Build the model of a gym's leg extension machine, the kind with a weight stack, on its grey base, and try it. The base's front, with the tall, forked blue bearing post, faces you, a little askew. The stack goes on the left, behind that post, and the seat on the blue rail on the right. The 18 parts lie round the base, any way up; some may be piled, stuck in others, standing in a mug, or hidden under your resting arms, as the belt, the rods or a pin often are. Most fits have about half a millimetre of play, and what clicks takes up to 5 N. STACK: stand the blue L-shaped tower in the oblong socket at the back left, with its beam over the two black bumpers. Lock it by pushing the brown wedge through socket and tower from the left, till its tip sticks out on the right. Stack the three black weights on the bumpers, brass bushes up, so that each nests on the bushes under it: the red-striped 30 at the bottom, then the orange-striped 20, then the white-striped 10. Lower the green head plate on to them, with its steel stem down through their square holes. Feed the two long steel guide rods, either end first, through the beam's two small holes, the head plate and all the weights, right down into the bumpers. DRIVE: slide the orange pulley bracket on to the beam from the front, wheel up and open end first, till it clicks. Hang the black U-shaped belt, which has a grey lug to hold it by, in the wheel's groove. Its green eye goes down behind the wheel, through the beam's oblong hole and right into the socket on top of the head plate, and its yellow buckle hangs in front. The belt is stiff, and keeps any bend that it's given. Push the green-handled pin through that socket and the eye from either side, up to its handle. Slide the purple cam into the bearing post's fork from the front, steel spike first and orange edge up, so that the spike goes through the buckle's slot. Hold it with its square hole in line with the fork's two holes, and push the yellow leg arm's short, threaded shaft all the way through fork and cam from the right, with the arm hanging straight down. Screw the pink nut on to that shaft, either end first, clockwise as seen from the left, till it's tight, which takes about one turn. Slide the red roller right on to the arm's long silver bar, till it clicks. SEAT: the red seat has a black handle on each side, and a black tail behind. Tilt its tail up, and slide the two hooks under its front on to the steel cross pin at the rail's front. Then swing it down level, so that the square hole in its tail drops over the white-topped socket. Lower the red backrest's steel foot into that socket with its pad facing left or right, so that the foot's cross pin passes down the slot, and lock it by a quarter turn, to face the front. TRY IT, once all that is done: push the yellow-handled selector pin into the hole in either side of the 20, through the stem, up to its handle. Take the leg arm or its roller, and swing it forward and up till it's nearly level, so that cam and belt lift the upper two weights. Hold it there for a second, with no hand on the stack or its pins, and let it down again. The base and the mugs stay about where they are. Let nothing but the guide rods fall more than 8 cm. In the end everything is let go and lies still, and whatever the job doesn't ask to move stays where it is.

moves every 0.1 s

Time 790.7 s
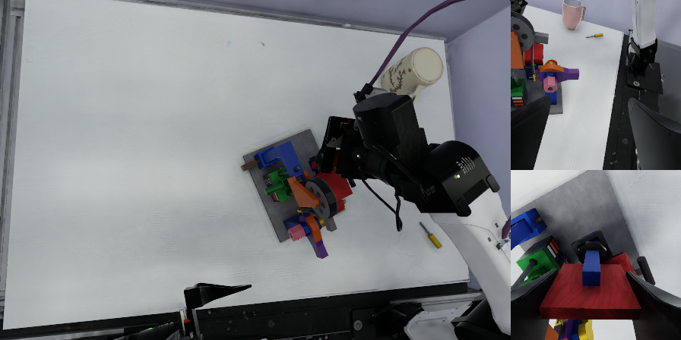C575 R570639274500592539600501498064 L523607211597495523522481404077

R498501499498470500490
R498501499498469500490
R498501499498469500490
R498501498499470500490
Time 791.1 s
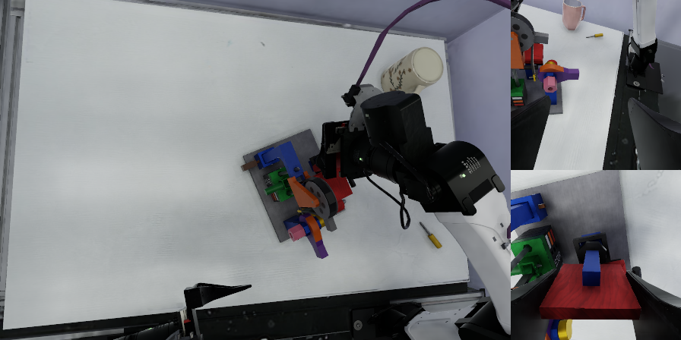C575 R570639274491592537597500523064 L523607211597495523522481404077

R498501498499474500490
R498501498499479500490
R498501498499485500490
R499501498499490500490
